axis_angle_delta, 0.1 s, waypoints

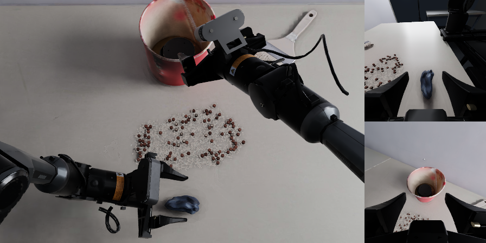R 425 -48 218, 71 43 -56, 51 -86 0, 93. L 172 1 58, -3 -88 -48, -100 4 -2, 77. Camera -2 -8 850, 40 1 -92, 0 -100 -1

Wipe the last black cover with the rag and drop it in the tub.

right position: -0.1 0.0 0.0; rotation: -0.71 0.65 -0.27 0.3; gripper: 9.4
left position: -0.6 0.2 3.1; rotation: 0.40 0.40 -0.82 1.1; gripper: 7.8
